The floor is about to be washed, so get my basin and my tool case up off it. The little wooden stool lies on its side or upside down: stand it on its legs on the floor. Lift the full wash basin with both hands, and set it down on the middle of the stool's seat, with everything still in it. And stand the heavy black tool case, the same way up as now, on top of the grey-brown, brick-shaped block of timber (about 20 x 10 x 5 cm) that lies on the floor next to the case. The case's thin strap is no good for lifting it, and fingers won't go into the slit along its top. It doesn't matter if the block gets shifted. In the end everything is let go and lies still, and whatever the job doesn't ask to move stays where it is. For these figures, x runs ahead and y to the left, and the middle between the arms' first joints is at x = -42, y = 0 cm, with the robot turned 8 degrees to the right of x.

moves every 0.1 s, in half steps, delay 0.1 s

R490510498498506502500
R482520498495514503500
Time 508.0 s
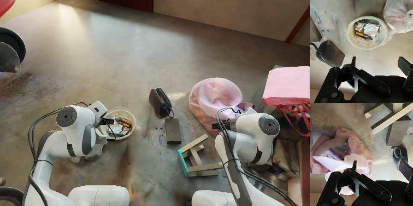C550 R595685363500587550400498504088e572643213 L436685369504586550400502505088e443645217

R458544495489532506494
R438564493484546507494
R416590490479564510489
R407608486475576511494
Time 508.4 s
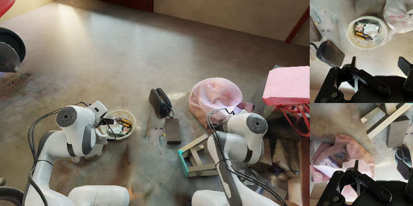C550 R588690362504589546402495518081e569642214 L436685369504586550400502505088e443645217

R401618485471584512489
R399620484468586514494
R399620486468588516489
R394618487468588516494
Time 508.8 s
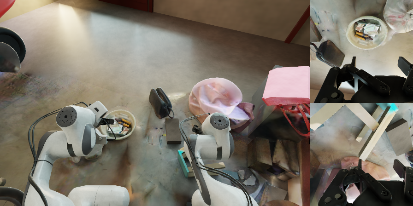C550 R572708360514594530417494555069e560638220 L436685369504586550400502505088e443645217

R399612492470582516491
R404604498470576514500
R430598503477556513495
R454594506481540510500
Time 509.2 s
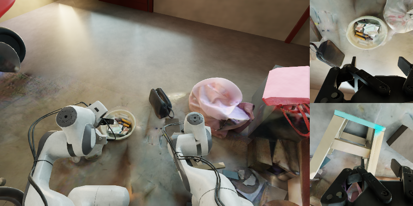C550 R558726357516598513444499583059e555630232 L436685369504586550400502505088e443645217

R475574511490524508500
R489558514494514507500
R493534513497510505500
R494516509499506504500
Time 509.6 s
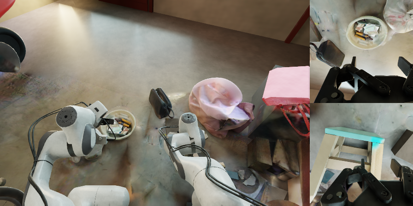C550 R555737357515599505454503589059e554625244 L436685369504586550400502505088e443645217

R494506507
R494500507
R494498507
R494498507
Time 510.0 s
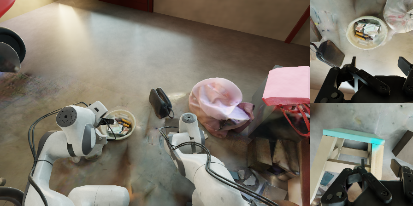C550 R555739357514599504455503589059e554624246 L436685369504586550400502505088e443645217

R497498505
R499496504
R501496504
R502496502
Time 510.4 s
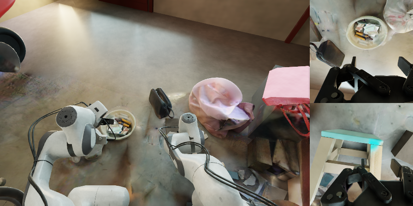C550 R554739358513599504456502590059e554624246 L436685369504586550400502505088e443645217

hold
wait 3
R502516498
R504532499
R508560500
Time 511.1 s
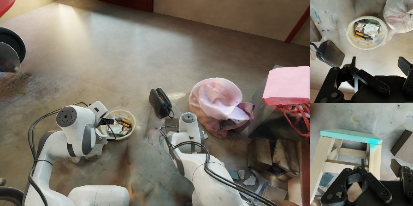C550 R554739359513599504456502590059e553624247 L436685369504586550400502505088e443645217

R514582501
R515586499
R513580499
R508556500
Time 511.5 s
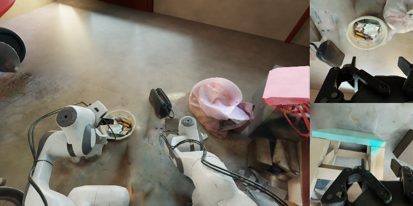C550 R556747359514599505456501590059e553622253 L436685369504586550400502505088e443645217

R504534499
R504518499
R504510499
R504506499501498496460
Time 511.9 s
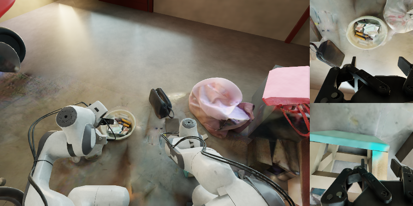C550 R556752359512599504457502590059e554620259 L436685369504586550400502505088e443645217

R504506499501498496460
R505506497501498496460
R505506497500500498460
R503506497500500500463
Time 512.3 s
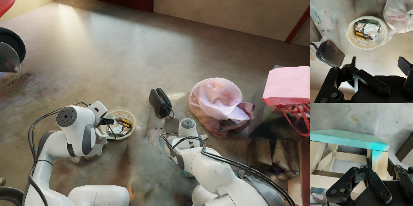C550 R556752359513599504456502590034e554620259 L436685369504586550400502505088e443645217

R500504498500500500471
R500504498500500500471
R500504498500500500471
R500504498
R500504498
R500504498
R500504498
R498490498498500508490
R497478497495500515490
R486446497488502534490
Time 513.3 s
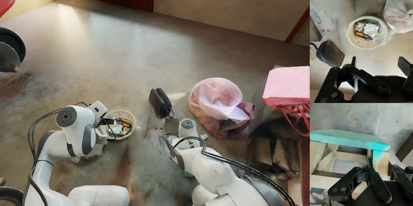C550 R556752359513599504456502590030e555620259 L436685369504586550400502505088e443645217

R477414495485502550490
R451384498482504566490
R428360503482506574490
R394354508485508577490
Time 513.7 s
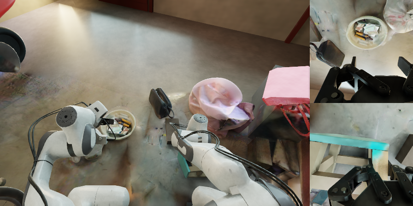C550 R556746358493600496461501592030e560619258 L436685369504586550400502505088e443645217

R370356513488510575490
R352374513493512570490
R342388513494512564490
R337408514498512555490
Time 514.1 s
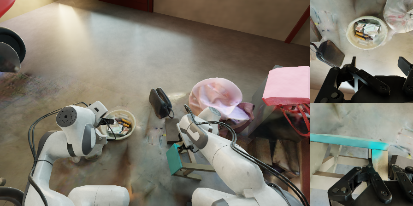C550 R542734359461592492471496595030e564618257 L436685369504586550400502505088e443645217

R333420513498512549490
R333430515500512539490
R332438519499514533490
R331444523501514525490
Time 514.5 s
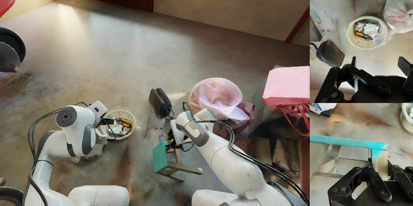C550 R522729359444583494478492597030e566618257 L436685369504586550400502505088e443645217

R329446524502514521490
R329446526500512516490
R327446526501512515490
R324446527499510514490
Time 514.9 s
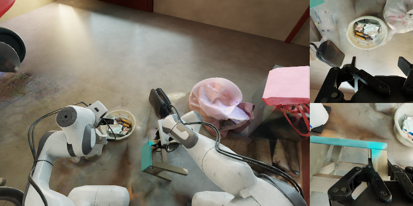C550 R505729359441581498484491598030e566618259 L436685369504586550400502505088e443645217

R324446527499510516490
R336446528499508516490
R347446528499506516490
R374446526499504516490
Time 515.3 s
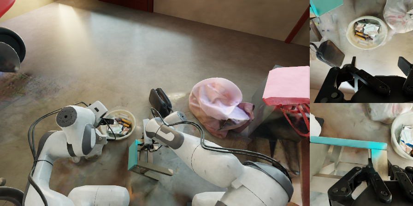C550 R483729360441581501487490599030e564617267 L436685369504586550400502505088e443645217

R392446524499504516490
R422448522499502514490
R442448520499502514490
R455446517499502512490
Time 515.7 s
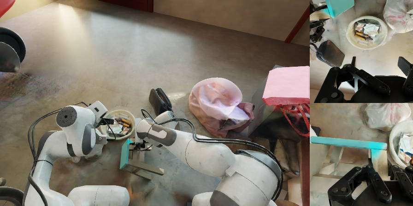C550 R473729362440580501488490599030e563617274 L436685369504586550400502505088e443645217

R462446514499502512490
R464444513500502510490
R464444513500502510490
R469450512500502510490
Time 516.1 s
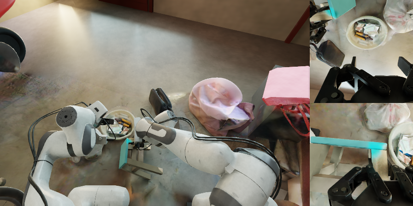C550 R471728363439579501489490599030e563617276 L436685369504586550400502505088e443645217

R477462503498500508490
R489478495
R500492492
R506500493
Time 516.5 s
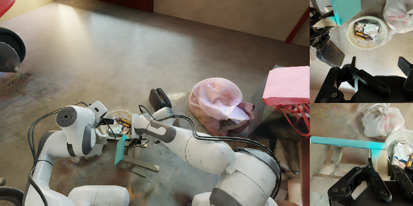C550 R467722364436577501490490599030e563617276 L436685369504586550400502505088e443645217

R507502495
R507502495
R507502495
R507502495
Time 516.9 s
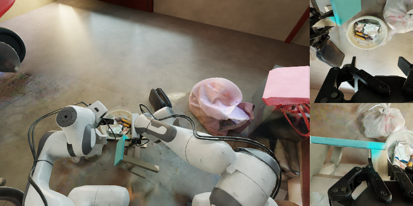C550 R467722364435576500490491599030e563617275 L436685369504586550400502505088e443645217

R507502495
R505502497
R502502498
hold
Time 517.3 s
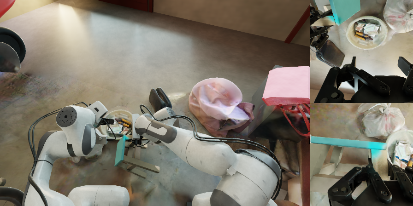C550 R467722363436577501490491599030e563617274 L436685369504586550400502505088e443645217

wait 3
R484500497
R471500492
R444500484
R423500479
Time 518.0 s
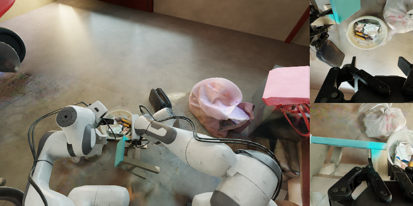C550 R466722362436577500489491599030e563617274 L436685369504586550400502505088e443645217

R420514491
R427530505496502501490
R448552523494500501490
R466568542492498500490
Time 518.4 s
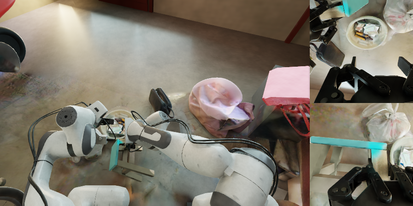C550 R458723357436577500487490599030e562617277 L436685369504586550400502505088e443645217

R488562546493498503490
R501548543497496505490
R527520537500498510490
R554502526505498515490
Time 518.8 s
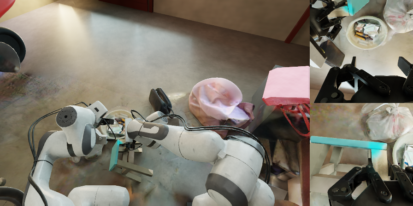C550 R458731361436576496488495599030e561618286 L436685369504586550400502505088e443645217

R580492517508496518490
R604488512510498519490
R621490508513498517490
R633496500513500515490
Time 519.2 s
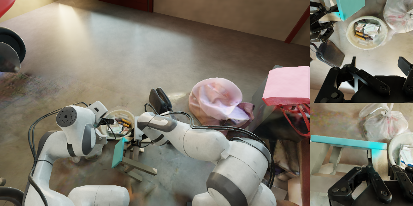C550 R466729364427568497490494599030e563618284 L436685369504586550400502505088e443645217

R637508493512500513490
R637518489512500511490
R636532487511500506490
R632542484509502504490
